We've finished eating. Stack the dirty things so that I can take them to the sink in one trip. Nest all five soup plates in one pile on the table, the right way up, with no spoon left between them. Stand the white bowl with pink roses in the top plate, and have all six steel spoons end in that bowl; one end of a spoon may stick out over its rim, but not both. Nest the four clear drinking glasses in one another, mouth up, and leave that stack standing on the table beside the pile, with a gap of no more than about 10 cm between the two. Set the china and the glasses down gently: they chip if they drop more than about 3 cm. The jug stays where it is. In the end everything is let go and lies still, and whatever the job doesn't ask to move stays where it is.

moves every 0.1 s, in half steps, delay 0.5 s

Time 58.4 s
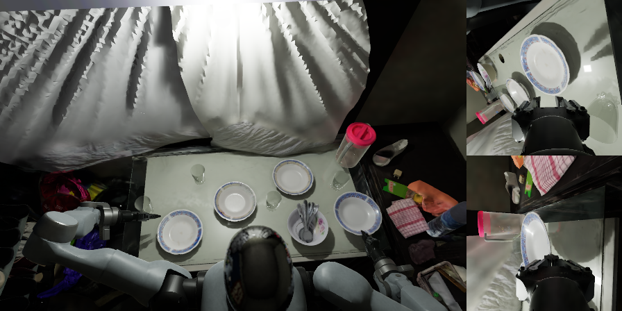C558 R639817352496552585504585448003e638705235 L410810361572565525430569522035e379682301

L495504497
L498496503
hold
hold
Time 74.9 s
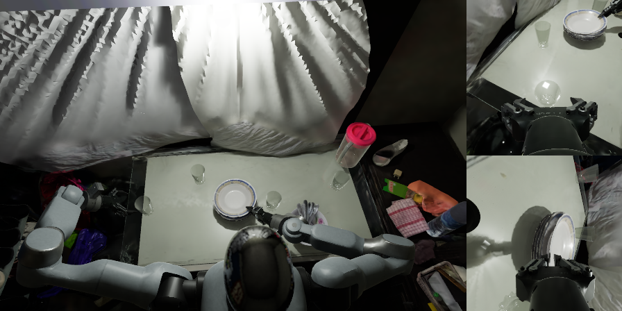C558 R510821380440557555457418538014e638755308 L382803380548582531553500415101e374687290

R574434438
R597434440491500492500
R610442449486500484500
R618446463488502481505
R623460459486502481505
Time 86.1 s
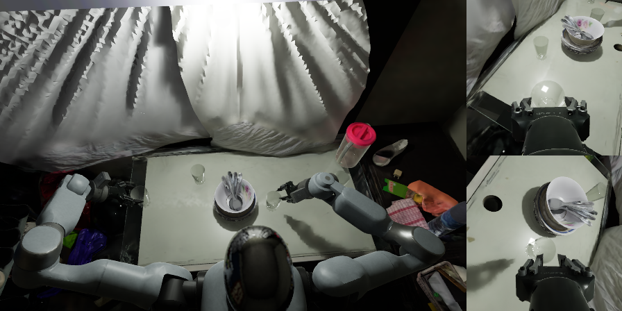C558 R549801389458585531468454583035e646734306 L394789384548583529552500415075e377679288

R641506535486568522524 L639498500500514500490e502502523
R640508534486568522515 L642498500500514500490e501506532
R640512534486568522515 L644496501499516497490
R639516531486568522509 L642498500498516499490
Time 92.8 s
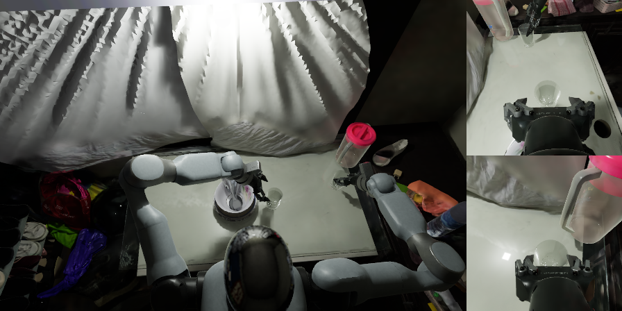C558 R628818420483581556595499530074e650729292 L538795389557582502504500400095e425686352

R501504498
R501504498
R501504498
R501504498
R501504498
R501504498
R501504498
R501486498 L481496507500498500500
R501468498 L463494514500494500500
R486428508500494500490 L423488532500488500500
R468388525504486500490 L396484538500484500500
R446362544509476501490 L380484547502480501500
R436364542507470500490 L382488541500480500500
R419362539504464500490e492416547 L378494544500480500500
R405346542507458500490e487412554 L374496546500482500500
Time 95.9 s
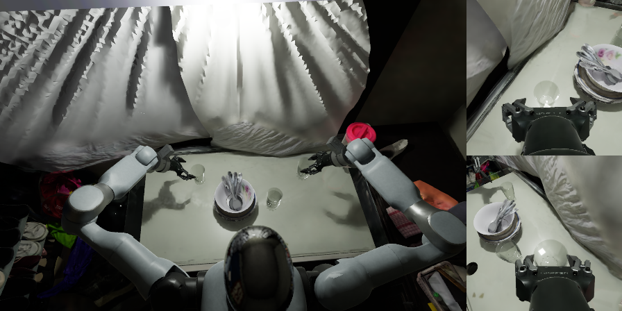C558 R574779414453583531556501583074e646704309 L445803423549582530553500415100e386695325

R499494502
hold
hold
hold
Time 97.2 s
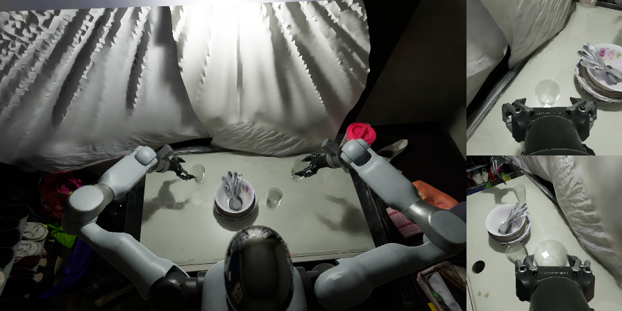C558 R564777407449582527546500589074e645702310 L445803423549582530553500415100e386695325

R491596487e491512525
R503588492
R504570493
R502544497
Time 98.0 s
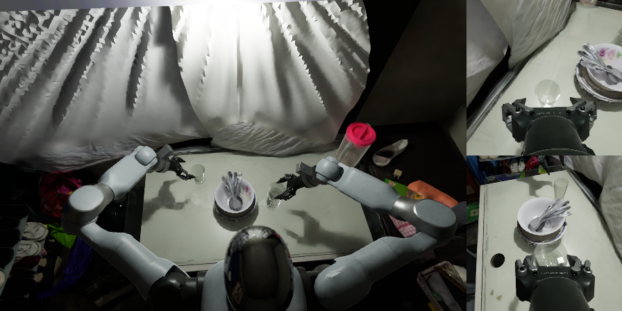C558 R541795389443581513521499598074e642703318 L445803423548582530553500415100e386695325

R501506498500500500505
R502506497
R502506497
R502506497
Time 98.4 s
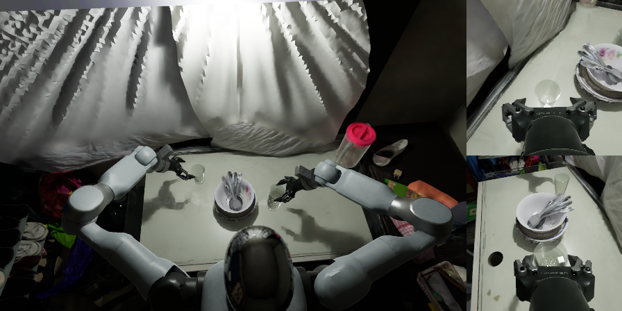C558 R541800389444582513521499598084e642704320 L445803423548582530553500415100e386695325

R504504498
hold
hold
hold
hold
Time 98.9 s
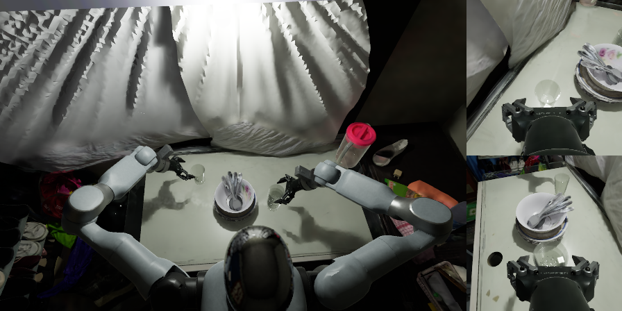C558 R541800389443581513521499598095e641704320 L445803423548582530553500415100e386695325

R508486498 L508518505
R517472496 L517536511
R525448497 L526558514
R534432495 L534568521
R526444500 L525552516
R515462502 L514530511
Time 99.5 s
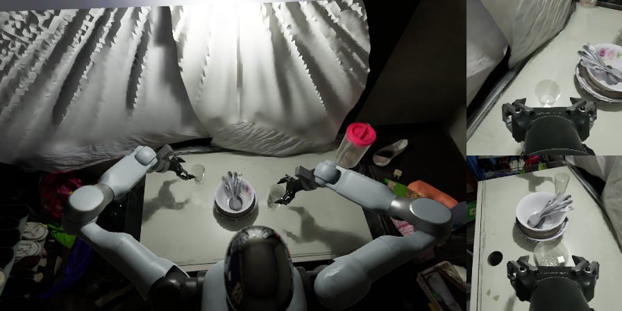C558 R542800389444582512521500598095e642704319 L445804423549582531554500416100e386696326

R504480500 L505510510502500501460
R501490503 L505504503502500501460
R499494502 L502500501500500500470
R499496502e497490501 L503500499500502500488
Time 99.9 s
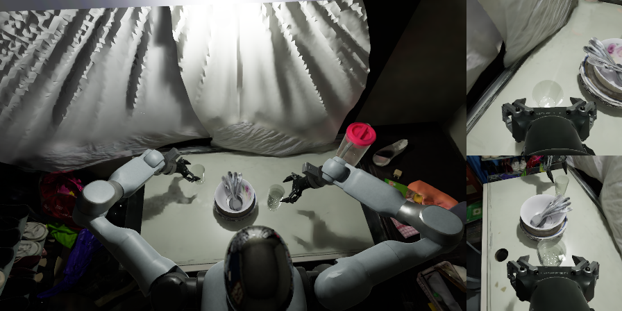C558 R548791387444582512521500598095e645703313 L450815426549582530553499415100e390700332

R498496503 L503500499500502500488
R498498503 L503500499500500500488
R499498502
hold
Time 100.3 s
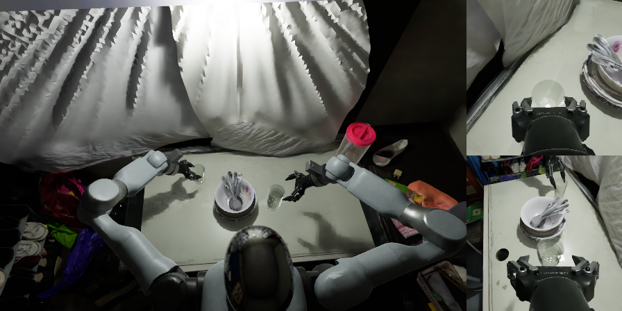C558 R549788387444582512521500598095e645703310 L451818428548582531554500416072e392702334

hold
hold
hold
hold
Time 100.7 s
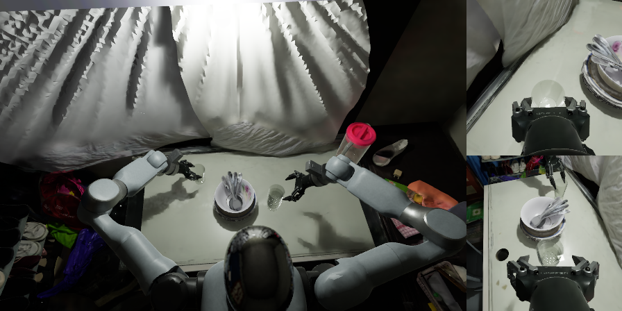C558 R549788387444582513521500598095e645702310 L452818428548582531553500416072e392702334

R507504493502508501500 L501480498
R516508486502516504500 L501460498
R532522464506532509500 L515418498
R546530453510544511500 L528392494500496500490
R548534436509550515500 L555376485501494498490
R548532436511552516500 L569376477504494498490
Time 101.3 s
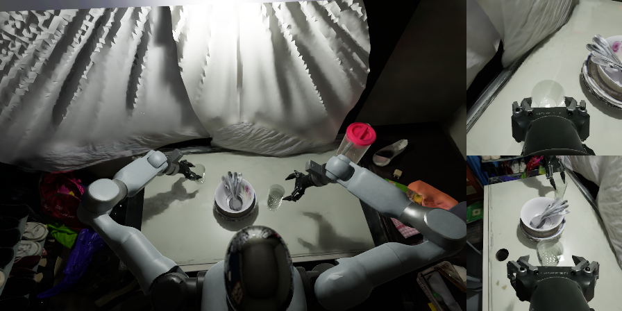C558 R549788388444582514522499597095e646703308 L452817427548582531554500416072e391701334

R547536433510550518500 L576380470501496498490
R548534436511552516500 L576382470501494498490
R550534439509554515500e443510339 L585398471503494499490
R547534437510552518500e438478362 L595414465503496499490e529436492
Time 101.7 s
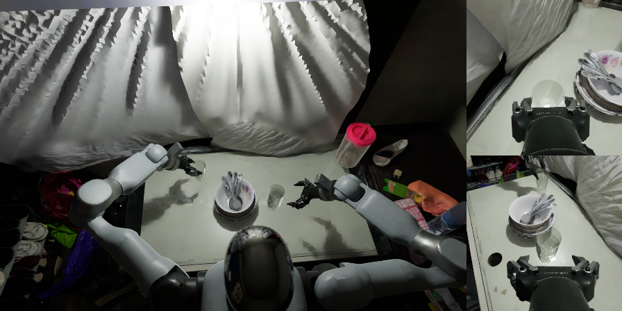C558 R558792383446577534547494588095e650714287 L455801426546583531556500417072e390694329

R547536440508546514500 L606442456503496499490e543432503
R542536444504542512500 L608458457502494501490
R526522462504528509500 L619484447500494500490
R513516475501516506500 L629490449503494499490
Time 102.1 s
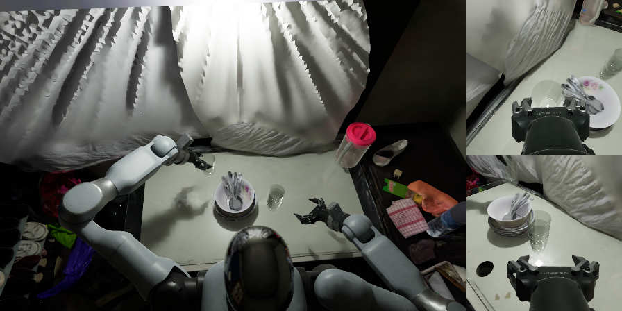C558 R570799372456567560577494563095e645731249 L469778420545583534561500421072e389684323

R506508490502508501500e492492490 L619498450500496500490e586438528
R502502494 L604500455500498500490e592436523
R498502496 L563494478
L540496485502498501490
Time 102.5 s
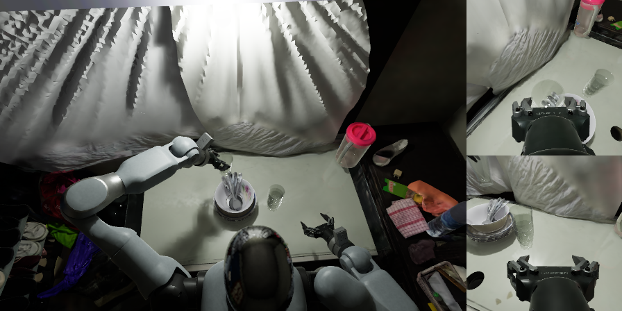C558 R579804363472559576593498536095e634728228 L491767412543582537566500425072e398672325

L517494499
L509494501e512488496
L501494506e506490494
L502494504
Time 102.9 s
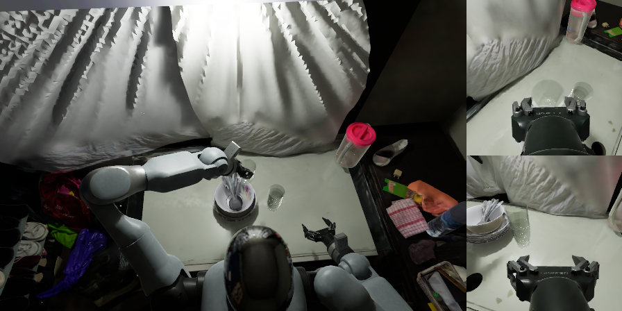C558 R581806361476558578595499530095e631727224 L512767403542582538568499427072e411663330

L501494506
L501494506
L502494504
L501496503
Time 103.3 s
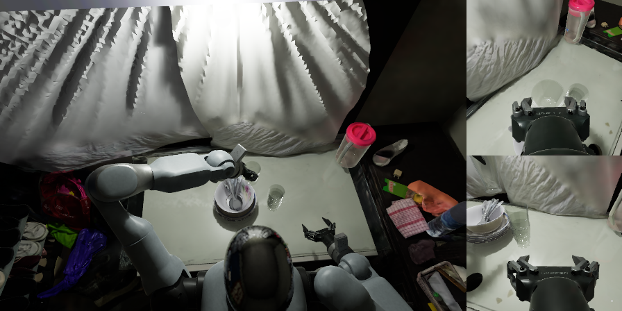C558 R581806361476558578595499530095e631727224 L517767401541583539569500428072e416661331

hold
hold
hold
L518500495
L535500486
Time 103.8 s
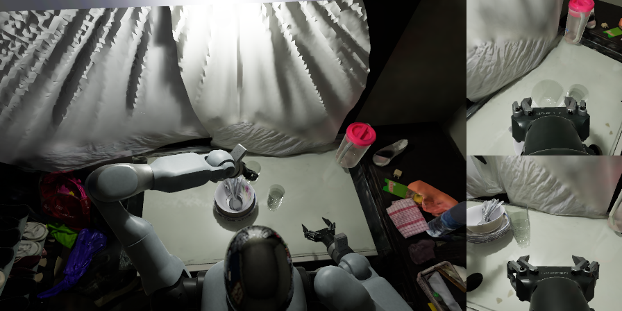C558 R581806361476557578595499530095e631727224 L517767401541582539569500428072e417660331

L571500469500496500490
L598504458500494500490e583482526
L613508448499496502490
L606512451499496502490
L568538472e540548556
L528568489e504578569
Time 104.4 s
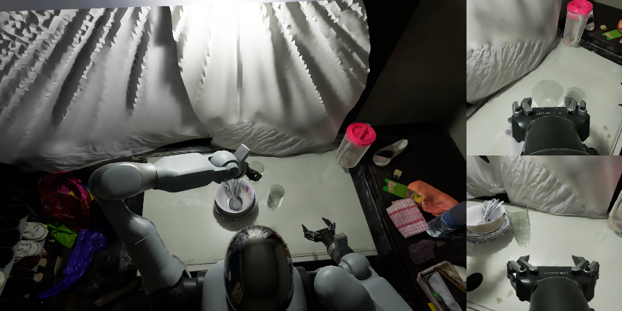C558 R581806361476558578595499530095e631727224 L522766400541582540570500429072e421659332

L503590495
L504584493
L499572494e497570543
L496558495e487572539
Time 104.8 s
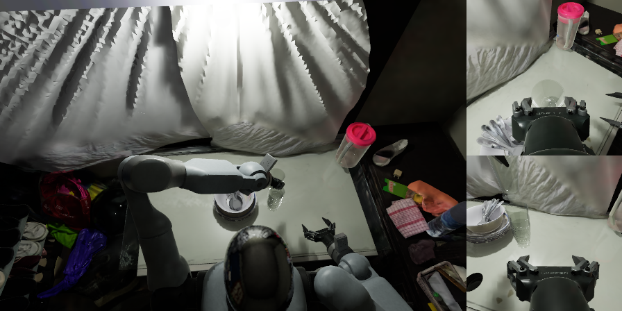C558 R581806361476558578595499530095e631727224 L543768391539582542573500431072e438658338

L500536496
L501520498
L500510500502498501525e490530512
L498510499502498501525e487534513
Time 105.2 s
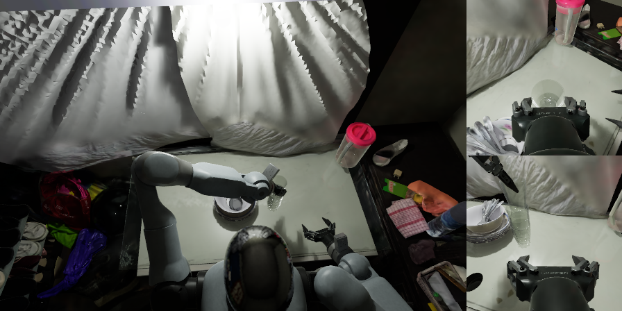C558 R581806361476558578595499530095e631727224 L545783391539582542573500432072e439670348

L499508494497500501519
L497506493497502501505
L498504496
L498506496
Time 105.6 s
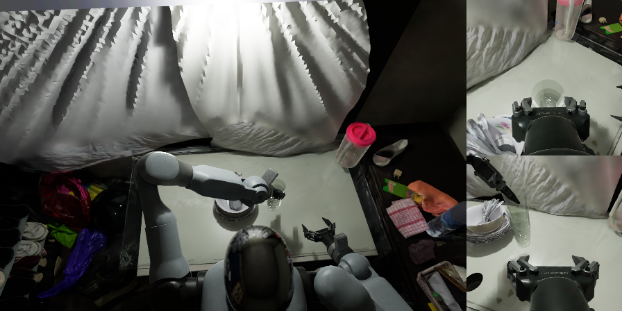C558 R581806361476558578595499530095e631727224 L545789390539582541573499432072e438678353

L499506494
L499504494
L500504496
hold
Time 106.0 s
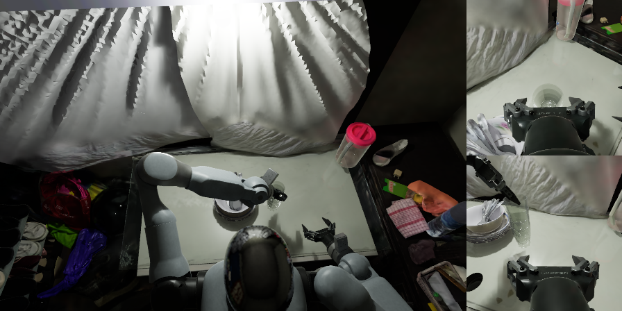C558 R581806361476558578595499530095e631727224 L545789391539582542573500432095e436682354

hold
hold
hold
L491482492
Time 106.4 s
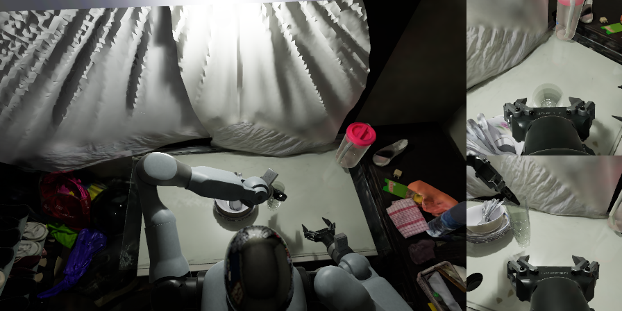C558 R581806361476558578595499530095e631727224 L545790391539582542573500432095e436682354

L484464485
L477428476
L471408467e444468465
L476396471e444468462
L483402475
L491424485
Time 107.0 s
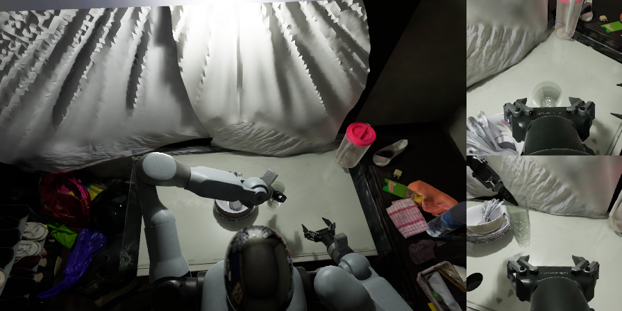C558 R581806361476558578595499530095e631727224 L544789389539582541573500432095e434681353

L493448493
L495476497
L499488502
hold
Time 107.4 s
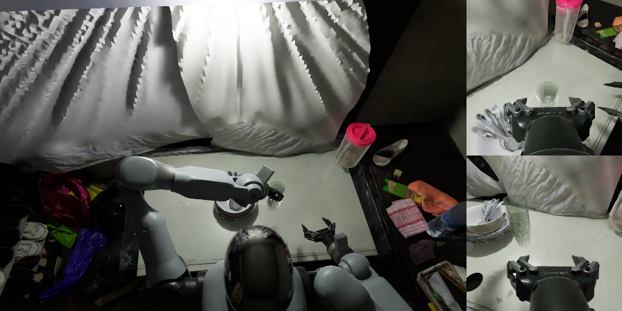C558 R581806361476558578595499530095e631727224 L538774384538583541573500432095e425675347

hold
hold
hold
hold
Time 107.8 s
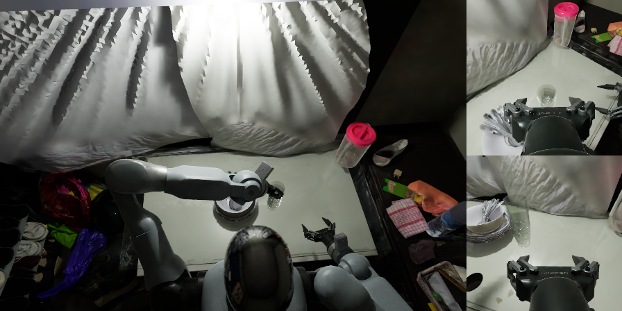C558 R581806361476558578595499530095e631727224 L537763382539582541573500432095e421670342

hold
hold
hold
hold
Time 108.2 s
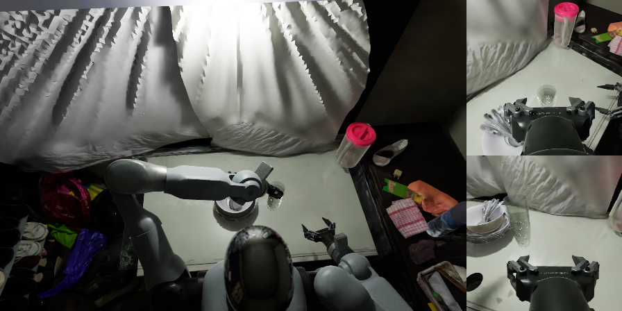C558 R581806361476558578595499530095e631727224 L537762382539582542573500432095e421670342

hold
hold
hold
hold
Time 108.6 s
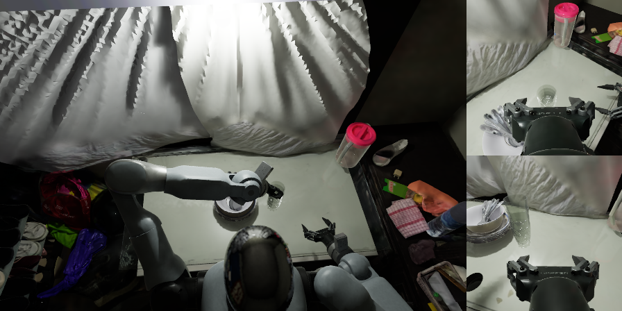C558 R581806361476558578595499530095e631727224 L537762382539582542573500432095e421670342

hold
hold
hold
hold
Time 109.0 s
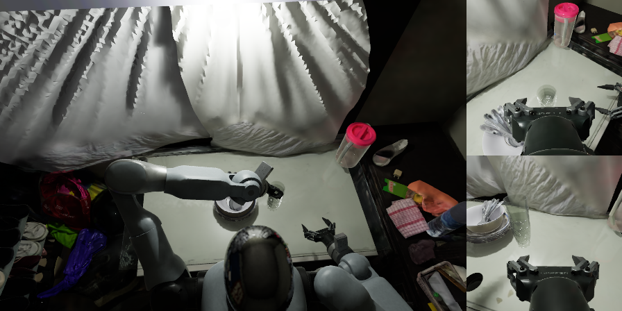C558 R581806361476558578595499530095e631727224 L537762382539582542573500432095e421670342

done
